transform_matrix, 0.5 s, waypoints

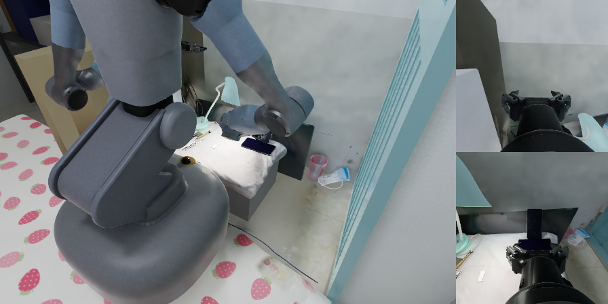R 461 -160 167, 76 1 -65, 1 -100 0, 95. L 542 214 496, 96 -14 -24, -15 -99 0, 104. Camera -499 -594 905, 66 41 -63, 53 -85 1
right matrix: 0.646 0.015 0.763 0.461 0.009 -1.000 0.012 -0.160 0.764 -0.001 -0.646 0.167; gripper: 0.095
left matrix: 0.233 -0.149 0.961 0.542 -0.040 -0.989 -0.143 0.214 0.972 -0.005 -0.236 0.496; gripper: 0.104

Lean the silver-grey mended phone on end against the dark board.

done
